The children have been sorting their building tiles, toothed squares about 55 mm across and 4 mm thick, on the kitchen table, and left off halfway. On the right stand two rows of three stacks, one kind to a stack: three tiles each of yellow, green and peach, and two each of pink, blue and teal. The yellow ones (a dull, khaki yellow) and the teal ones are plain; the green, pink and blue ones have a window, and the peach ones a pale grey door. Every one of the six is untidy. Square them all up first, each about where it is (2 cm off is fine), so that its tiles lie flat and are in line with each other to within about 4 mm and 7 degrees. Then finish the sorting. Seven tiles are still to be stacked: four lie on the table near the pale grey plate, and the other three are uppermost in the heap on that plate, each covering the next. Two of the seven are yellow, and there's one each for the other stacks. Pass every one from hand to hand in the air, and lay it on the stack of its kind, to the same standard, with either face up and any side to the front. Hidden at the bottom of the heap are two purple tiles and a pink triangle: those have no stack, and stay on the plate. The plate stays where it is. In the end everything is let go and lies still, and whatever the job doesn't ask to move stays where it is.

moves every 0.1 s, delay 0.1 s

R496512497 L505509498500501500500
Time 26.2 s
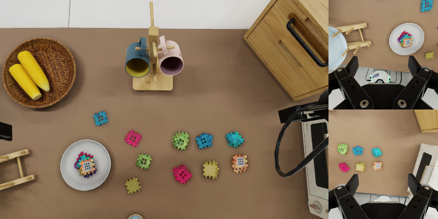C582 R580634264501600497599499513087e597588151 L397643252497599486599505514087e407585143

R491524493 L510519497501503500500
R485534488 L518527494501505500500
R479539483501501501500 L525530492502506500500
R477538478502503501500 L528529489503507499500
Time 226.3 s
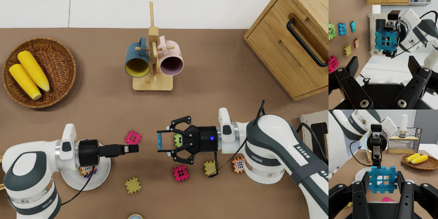C582 R497673251402518497497500600052e595592161 L484673245598518509517402504087e410586147

R539525497497502471490 L486530466492494530500
R539527498497502472490 L488532467492494530500
R538528499497503472490 L488532468493494530500
R537529500497503472490 L488533469493494530500
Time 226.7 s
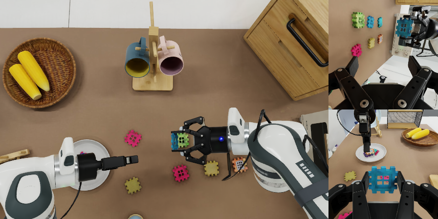C582 R508681251410544498498501600052e594590154 L480682236589544511543411512087e413584133

R536530500498503472490 L488532470493494529500
R535531500498504473490 L489532472494494529500
R533531500498504473490 L490532474494494529500
R532532500498504473490 L491532475495494529500
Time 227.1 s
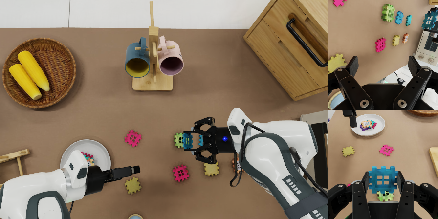C582 R519690251425567499501502600052e594589151 L477693227573568510565427520087e416584123

R531532501498504473490 L492532477495494529500
R530533502499504473490 L492532479495494528500
R529534503499504473490 L493532480496494528500
R526536503499504473490 L494532483496494527500
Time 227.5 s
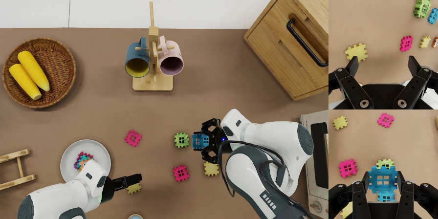C582 R529700251447585500504503600052e593589151 L475704219550586507582450528087e419584118

R524538504499504474490 L494533485497494527500
R520540506499504475490 L496533489497494526500
R517539507499504477490 L499531494497494523500
R512532508499504482490 L503525499498495518500
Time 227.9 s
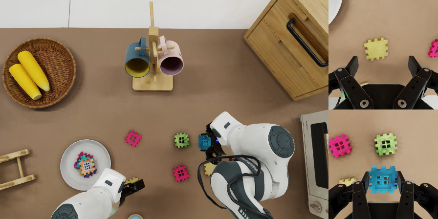C582 R537711250472596500506502600052e592589153 L471714211523597503591477534087e423585118

R508528509500504483490 L506521503498496515500
R506523511500504484490 L510516506498497513500
R503519512500504485490 L513513508498497512500
R501516511500503488490 L516509508498498508500
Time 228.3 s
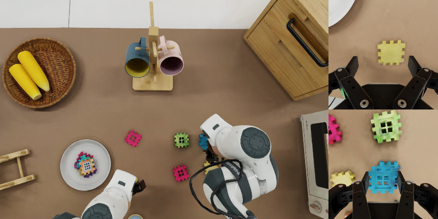C582 R541719249489599500508501600052e591591158 L468722209503600501592497538087e426586123

R501514510499503492490 L517507507498499504500
R502513509499503495490 L517505506
R503512509499502497490 L516505506
R503511509499502497490 L516503506
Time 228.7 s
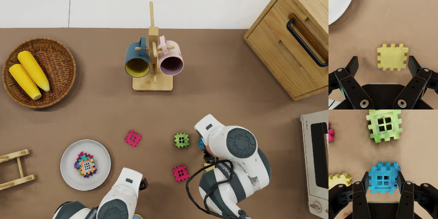C582 R541722250495600500509500600052e590593161 L468725209495600500592504540087e425585130

R501510509500502497490 L516502507
R500510509500502498490 L517502508501500497500
R499508509 L517500508502500497500
R499507510 L517498509502500497500
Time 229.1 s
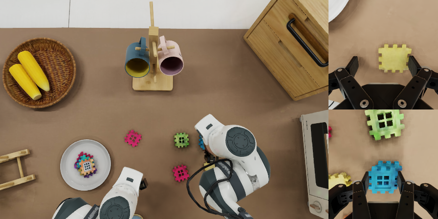C582 R542724249496600499510501600052e590593162 L468727208495600498591506540087e424585133

R499505510 L517497509503501497500
R498505510 L517497509503501497500
R498504510 L516497509503501497500
R498504510 L516497509502501497500
R498504510 L516497509502501497500
R498504510 L516497509502501497500
R498504510 L516497509503501497500
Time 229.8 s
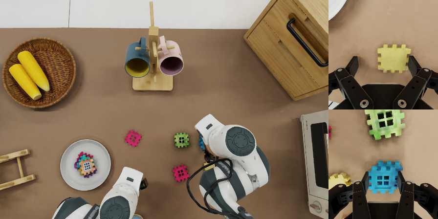C582 R542724249496600499510501599052e590593163 L468728208495600498591505540087e424585134

R498504509 L516497509503501497500
R499504506 L514497507502501498500
R499503504 L512497506
L511497506
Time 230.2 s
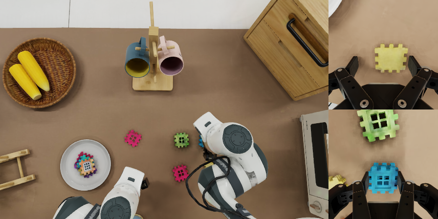C582 R541726252497600500511501599052e590594165 L469727209496600499592504540087e424585135

L510497506
L510497506
R501498499 L510497506
R501498499 L510497506
R501498499 L510497506
R501498499 L510497506
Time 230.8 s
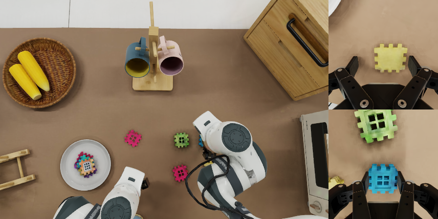C582 R541726252497600500511501599052e590595165 L470727209496600499592504540087e424585135

R501499499 L509497505
R501499498 L506499504
R501499498 L503500502
R501499498
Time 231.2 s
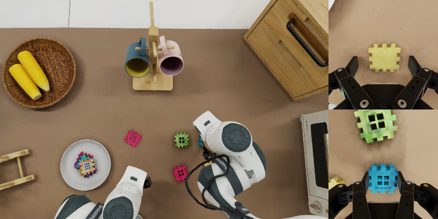C582 R541726252497600500511501599052e590595165 L472727210497600500592503539087e423585136

R502499499
R502499499
R502499499
R501499498
R501499498
R501499498
R501499498
R501499498
R501499498
R501499498
R501499498
R501499498
R501499498
R501499498
R501499498
hold
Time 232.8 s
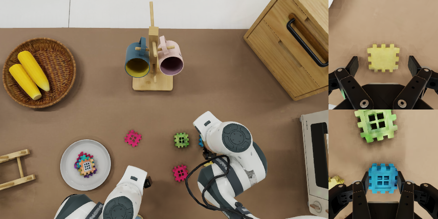C582 R541726252497600500511500599052e590595165 L472727210497600500592503539087e423585137

hold
hold
hold
R500500500500500500524 L500500500500500500460
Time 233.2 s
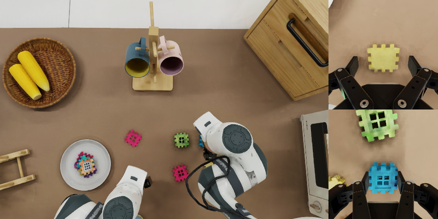C582 R541726252497600500511500599052e590594165 L472727210497600500592503539087e423585137

R500500501500500500524 L500500500500500500460
R500500501500500500524 L500500500500500500460
R500500501500500500512 L500500500500500500472
L500500499500500500487
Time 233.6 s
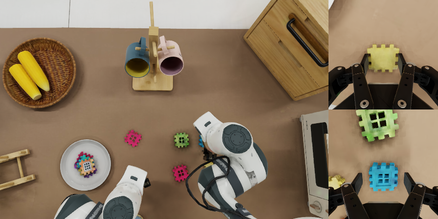C582 R541726252497600500511500599076e590594165 L472727211497600500592503539053e423585136

L499501499500500500490
L499501499500500500490
L499501499500500500490
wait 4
R498492501500500502511 L500493499500500497490
R497484500500500505511 L500486500501501495490
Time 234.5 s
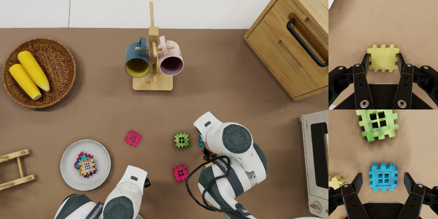C582 R542725252497600500511500599076e590594164 L472727211497600500592502540052e423585136

R493472500500499512510 L501474504503503488490
R489462499500497520500 L499463508506505483490
R485458497500496524500 L499455512509506479490
R484457495501495526500 L499452514510507477490
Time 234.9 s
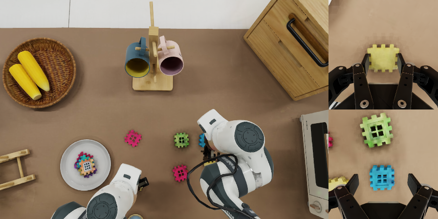C582 R538718253485599500512502599087e591592161 L474722212512599499591490540052e424585130

R481459493501495526500 L501452515511507476490
R477461491501495526500 L503454515510508475490
R474462490501494526500 L506456514508508474490
R472463491501494526500 L509457513507509473490
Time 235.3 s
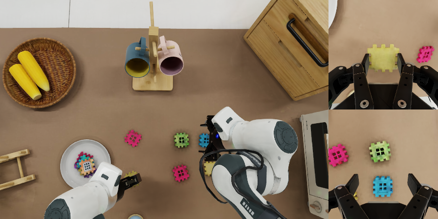C582 R532706253460591501510503599087e593590154 L473709219535593509587464535052e421585121

R470463492501494527500 L512457514507509472490
R469463493502495527500 L516456516507509471490
R467463495502495528500 L519455519507509471490
R465463496502495528500 L520454522508509470490
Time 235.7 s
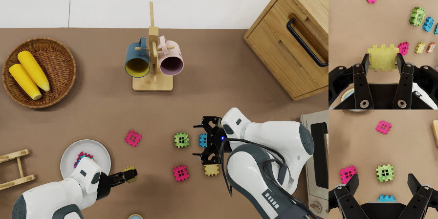C582 R524695251438578500507505600087e593589150 L474700225558581512576442528052e417584120

R464463497502495529500 L521454524508509470490
R463462499503495529500 L521456527509509470490
R462462501503496529500 L522458529509508470490
R462463503504496529500 L521459532509508469490
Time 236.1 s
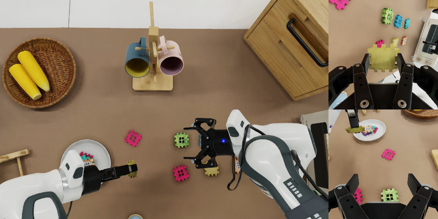C582 R514686249419559499502506600087e593588150 L477689231577562513559422520052e414583124

R460465504504496530500 L521460533509508469490
R459467506503496530500 L520461535509507469490
R459469507503497531500 L520461537510507469490
R458470509503497531500 L521462538510506469490
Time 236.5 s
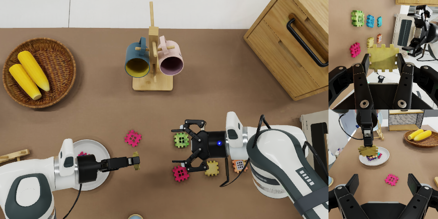C582 R503676247407536497498505600087e594589153 L482679238592538511536408512052e412584134

R465475510504498528500 L520468533509505473490
R473481511504498524500 L517474527509504477490
R480484512504499520500 L514479521508504481490
R484486512503500517500 L511480517508503483490
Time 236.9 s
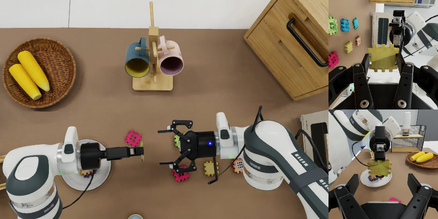C582 R494671246401514494494504600087e594592160 L487673244599515508515401507052e411586147

R487486512503500515500 L508481515507502486490
R488488511503501511500 L507482513506501489490
R488488510503501509500 L508483511505501492490
R488489509503501507500 L509483510505500494490
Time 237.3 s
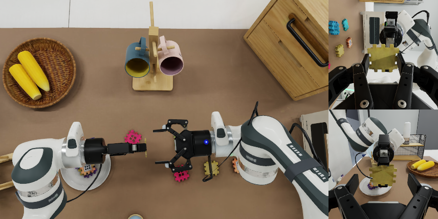C582 R490670247400505493493503600087e594594164 L489672247600506506506400505052e410588154

R490489509503501506500 L508483508505500494490
R492491509503501506500 L508484506505500495490
R494492510503502505500 L507486505505500495490
R495493510503502505500 L506487505505500495490
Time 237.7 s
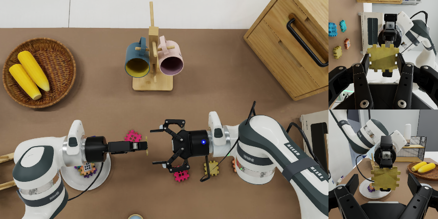C582 R489669246400504493493503600087e594594165 L490671248600505506505400504052e410588154

R496493510503502505500 L505487505505500495490
R496493510503502505500 L505487505505500496490
R496493510503502505500 L505487505504500496490
R496494510503502505500 L505487505504500496490
R496494510503502505500 L505488505504500496490
R497495508503501504500 L505488505504500496490
R497496507502501504500 L505488505504500496490
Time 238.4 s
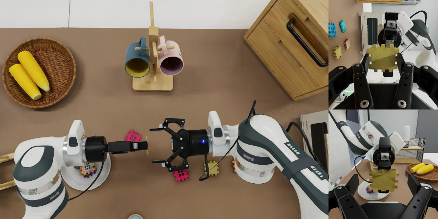C582 R488668247400503494494502600087e594594165 L490671248600505506505400504052e410588155

R497496506502501503500 L505488505504500496490
R498496506502501503500 L505488505504500496490
R498495506502501503500 L504489504504501496490
R498495506502501503500 L502493502503501497490
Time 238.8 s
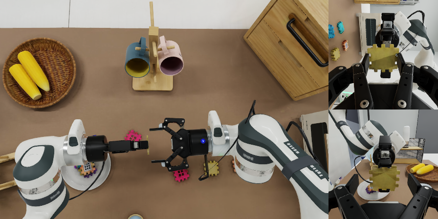C582 R488668248400502494494502600087e594594165 L491669249600503506503400502052e410588155

R498496506502501503500 L500497502
R498496505502501503500 L499498501
R498496505502501503500 L499498501
R498496505502501503500 L499498501
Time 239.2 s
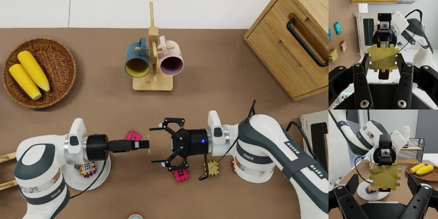C582 R488668248400502494494502600087e594594165 L491668249600502506502400501052e410588155

R498496505502501503500 L499498501
R498496505502501503500 L499498500
R498497505 L499499500
R499498504 L499499500
R500499503 L499499500
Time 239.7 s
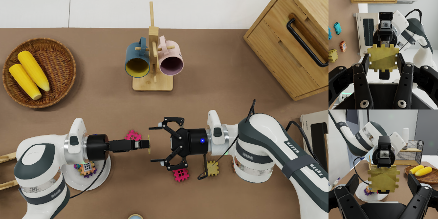C582 R488668248400501494494500600087e594595166 L491668249600502506502400501052e410588155

R500499502 L499498500
R501498501 L499498500
L498499500
L498499500
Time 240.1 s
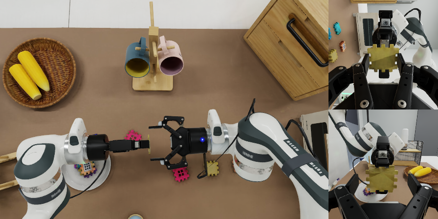C582 R488667249400500495495500600087e595595166 L491668249600501506501400501052e410588155

hold
hold
hold
hold
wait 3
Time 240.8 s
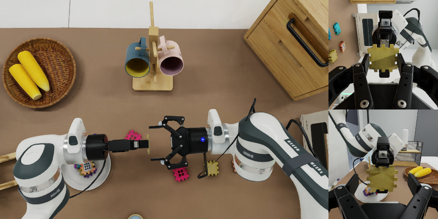C582 R488667249400500494494500600087e595595166 L491668249600501506501400500052e410588155

R500501499500500500460
R500501499500500500460
R500501499500500500460
R500501499499500500474
